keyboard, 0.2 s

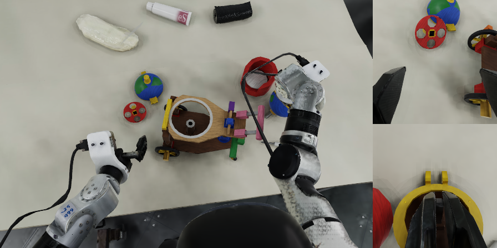R 272 637 329, 35 91 23, 54 1 -84, 8. L -135 600 201, 13 52 84, 96 -29 3, 75. Camera 686, 0 93 37, 100 0 0

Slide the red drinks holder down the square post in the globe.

R> x8 L> a3 f7 w13 k3 q3 z6
